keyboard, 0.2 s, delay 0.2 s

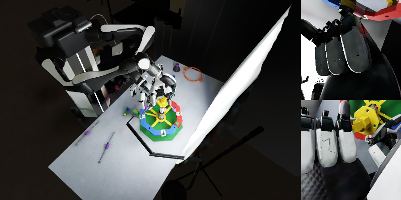R 64 699 431, -28 77 -57, -78 -53 -34, 91, tips 35 125 70, 36 9 77, 23 74 8, 39 72 -5, 53 72 -17. L -24 826 471, 0 11 -99, 93 37 4, 13, tips 31 -92 69, 31 -52 72, 20 -74 9, 32 -73 -5, 47 -73 -20. Camera 1024, 0 84 54, 100 0 0

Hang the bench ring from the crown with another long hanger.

R> z4 L> f6 x13
